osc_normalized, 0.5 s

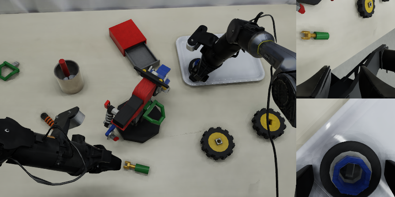R 483 -189 20, 19 25 -95, 80 -61 0, 85. L 151 75 158, 0 -72 -70, -17 -69 71, 37. Camera -6 20 737, 47 -5 -88, -4 -100 4

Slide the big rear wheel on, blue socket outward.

[-0.129, -0.204, 0.336, 0.010, 0.052, -0.325, -0.71, 0.000, 0.000, 0.000, 0.000, 0.000, 0.000, 0.23]
